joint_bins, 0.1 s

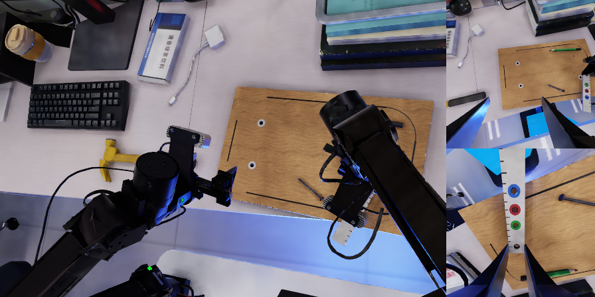R joints 34 109 81 -63 -5 -122, 277 -96 54, -8 4 -100, 41 91 0, 25. L joints -35 63 54 -44 -15 -17, 262 173 173, 57 -13 -81, -22 -97 0, 88. Camera 156 -177 830, 18 44 -88, 14 -90 -42

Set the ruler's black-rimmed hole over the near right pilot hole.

129 129 125 132 128 124 36 128 128 128 128 128 128 255
